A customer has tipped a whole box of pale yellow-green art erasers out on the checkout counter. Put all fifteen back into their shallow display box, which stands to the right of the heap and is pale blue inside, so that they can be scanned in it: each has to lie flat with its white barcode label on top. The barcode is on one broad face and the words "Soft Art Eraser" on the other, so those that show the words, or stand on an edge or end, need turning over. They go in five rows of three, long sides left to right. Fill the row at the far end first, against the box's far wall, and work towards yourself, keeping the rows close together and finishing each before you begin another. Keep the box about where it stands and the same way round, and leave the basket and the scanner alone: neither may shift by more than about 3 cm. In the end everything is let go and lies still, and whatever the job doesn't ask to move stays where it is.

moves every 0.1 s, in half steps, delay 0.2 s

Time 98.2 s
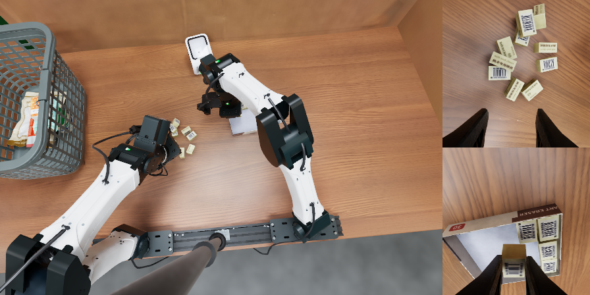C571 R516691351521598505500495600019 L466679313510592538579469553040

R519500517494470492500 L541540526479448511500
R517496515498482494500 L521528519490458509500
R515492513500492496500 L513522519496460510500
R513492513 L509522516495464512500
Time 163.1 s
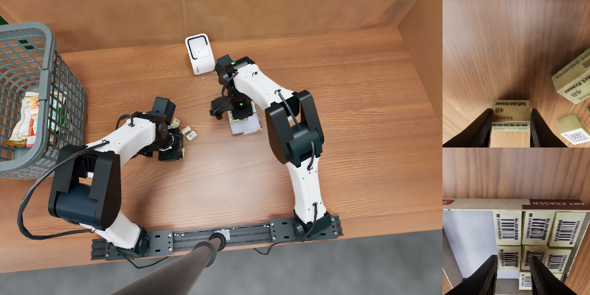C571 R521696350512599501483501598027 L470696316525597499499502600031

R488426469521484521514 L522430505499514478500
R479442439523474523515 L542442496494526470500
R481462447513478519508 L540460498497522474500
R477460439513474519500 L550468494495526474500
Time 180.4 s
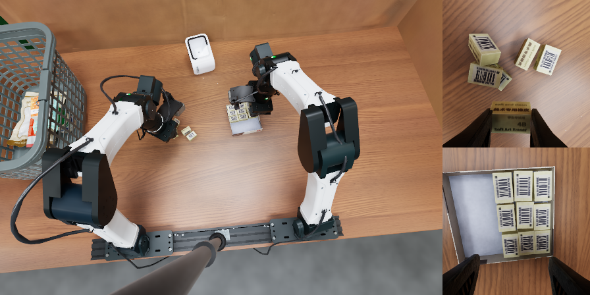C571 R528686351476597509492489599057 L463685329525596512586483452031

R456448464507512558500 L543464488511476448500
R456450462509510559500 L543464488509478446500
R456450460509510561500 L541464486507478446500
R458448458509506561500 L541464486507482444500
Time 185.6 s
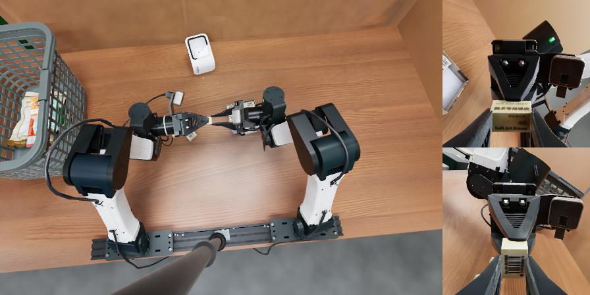C571 R494664331400500493494451587019 L494664330600498510503412452031

L500500500498500500513
hold
hold
hold
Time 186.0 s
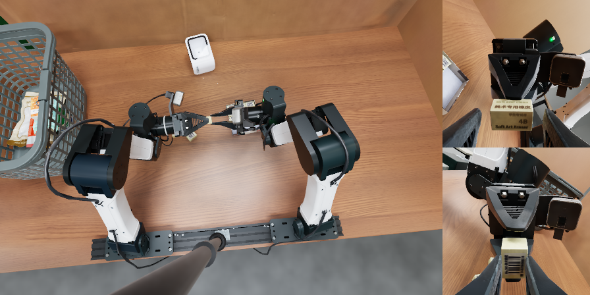C571 R494664332400500493494451587019 L494664330600498510503412452051

R512496497500504500500 L488496497502496500500
R524488493500508500500 L474490495504492500500
R530494494492516496500 L463492488510480502500
R534504498484524491500 L451494484516470507500
R534518508479534485500 L445488479525460511500
R529528515477540481500 L441484479531456516500
R519534515479540473500 L437486477533454520500
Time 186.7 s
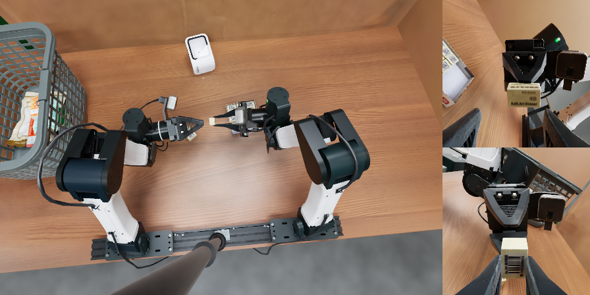C571 R497663329400503499497459591019 L488665327598500521510413452051

R513536513482536469500 L435488477533452524500
R513520525492534466490 L435492475533452528500
R512508539500532466504 L433492475530454532500
R512506543502528462500 L431496475528454533500
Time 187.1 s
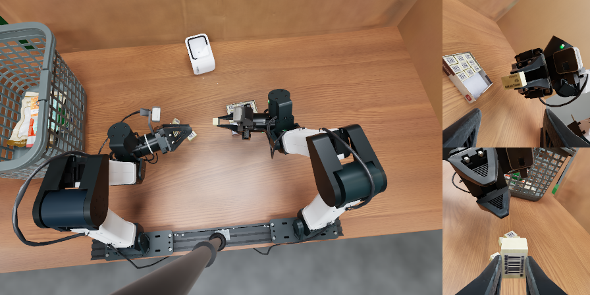C571 R500668331403521514509476597019 L479663322590506542530420447051

R514508541502524458500 L431494475528454537500
R518516533498520456500 L431498475524456539500
R520518531500516454500 L429498474522456541500
R522522533500512452500 L427498474520456543500
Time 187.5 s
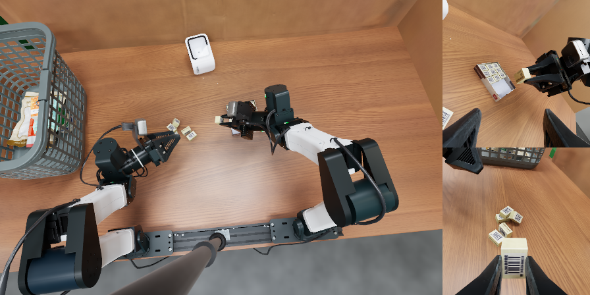C571 R502671334412543521515483597019 L469663317577516562553430452051

R522524531500508450500 L425502474518458543500
R522524531501504448500 L423494476516458545500
R523530529499500448500 L423488478514458545500
R523540527497496446500 L421474478514458547500
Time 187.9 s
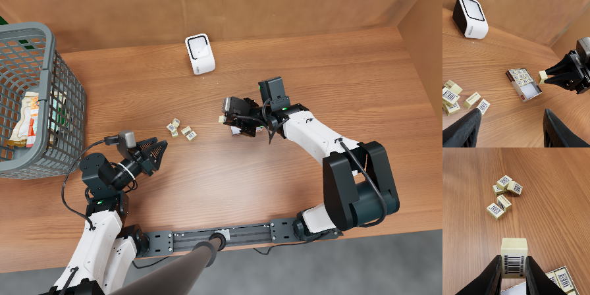C571 R506673336427565520515486598019 L458662312558526577574444463051

R525544527495494446500 L417460482514458549500
R525542527497492446500 L415456480512458549500
R525540527497490446500 L415466476506458546500
R527540525497486446500 L417478470500458544500
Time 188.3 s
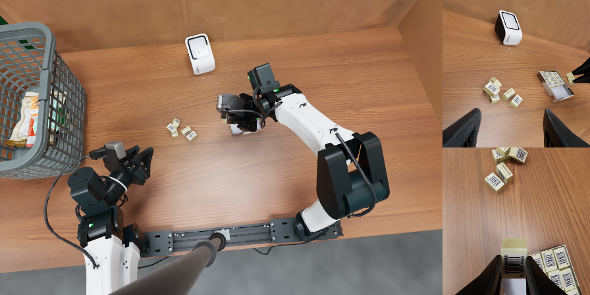C571 R509676337447584513508490599019 L447659307535534587590461479051

R527542525497484446500 L417480468498458544500
R527544525497482446500 L417480468496460542500
R525544523498482452500 L423482470494462538500
R521540521500484460500 L439484477494470532500
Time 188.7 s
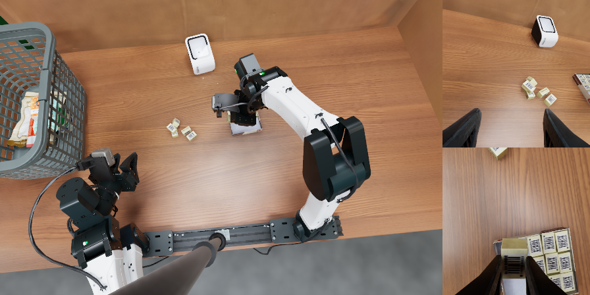C571 R512680339470595505499494600019 L436658302509542590597476501051

R521544517498486466500 L449486481497476526500
R517548513497488470500 L455488484497480522500
R513550511497488474500 L461490484497482520500
R512546507495490478500 L469488486499486518500
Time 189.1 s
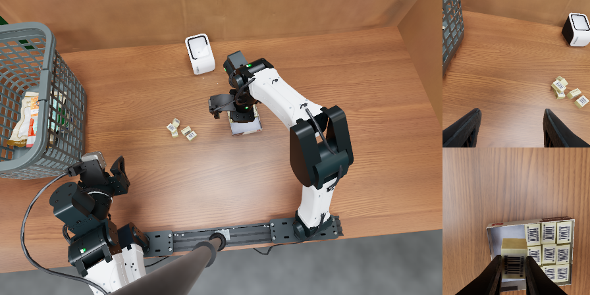C571 R515684342486599503491496599019 L428658299492546588598487515051

R512540507495492480500 L473488489499488516500
R510538506497492482500 L477488489499488514500
R508534504497494484500 L482488491499492512500
R506530502497494486500 L482494493495492512500
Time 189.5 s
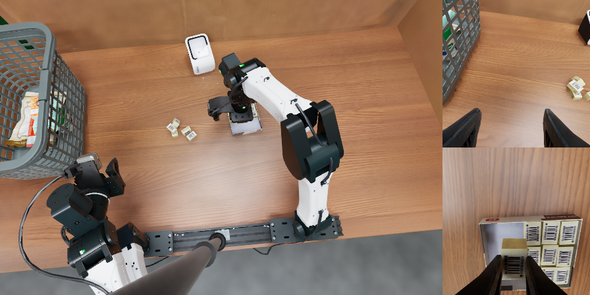C571 R516687343494600502487498599019 L425658298485548587598493521051

R506528502499492486500 L484498493491494512500
R506526502499494488500 L486500493492496510500
R506524500497494490500 L490500496494496508500
R504524500496496492500 L494496498498498508500
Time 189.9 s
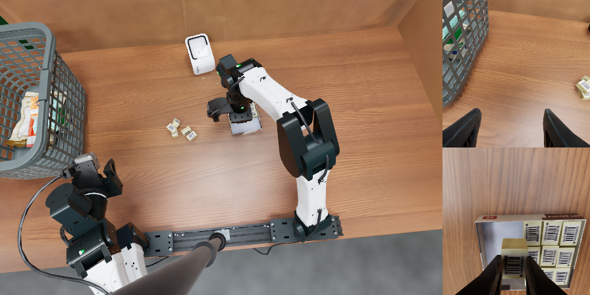C571 R516689343498600502484498599019 L423658297481550584597496524051

R504524500496496492500 L496494498500498506500
R504524500496498494500 L496494498
R504520498498498494500 L498494498
R502510500 L498494498
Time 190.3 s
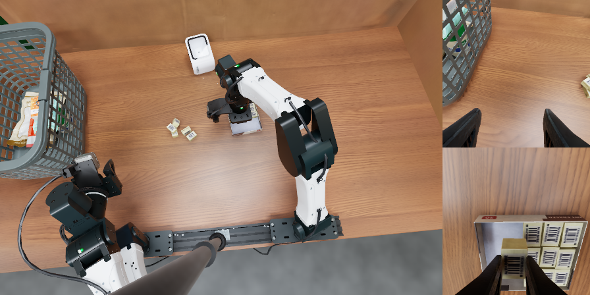C571 R516690343499600500483500599019 L422658297479551584597497525051

R502504498 L500496498
R500502498
R500504498
hold
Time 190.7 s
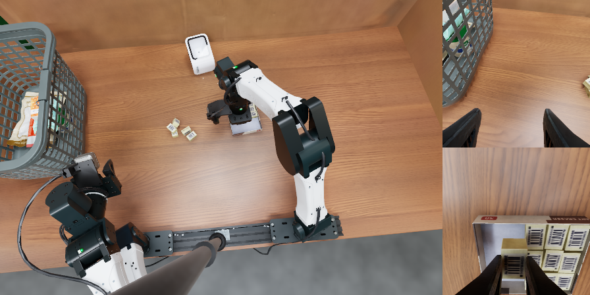C571 R517691343501600500483500598019 L422658296479551583597499526051

hold
hold
hold
R498510494496500500500
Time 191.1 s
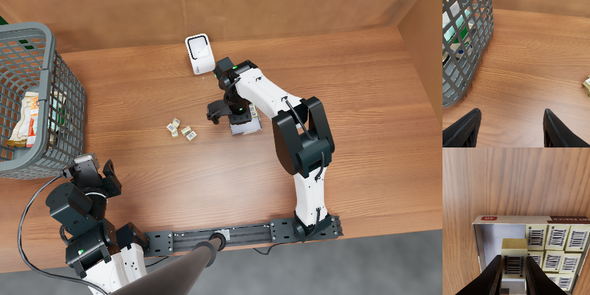C571 R517692343501600500482500598019 L422658296478550584597499525051

R497520490494500498500
R499528488492500496500
R500526490492500496500
R502520494494500498500
R502512498
hold
